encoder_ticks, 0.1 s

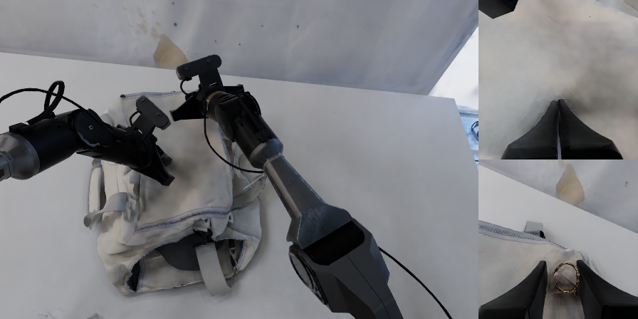R joints 39 151 -146 2 33 0, 551 134 143, 65 52 -56, 62 -79 -1, 29. L joints -12 98 -63 -28 34 47, 389 173 117, 39 -29 -87, -61 -79 -1, 0. Camera 83 -32 640, 53 8 -84, 15 -99 0
2489,3766,387,2073,2428,2046,29,1911,3162,1336,1730,2436,2583,0

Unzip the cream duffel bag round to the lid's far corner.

2494,3755,386,2058,2418,2054,49,1911,3169,1346,1731,2438,2589,0
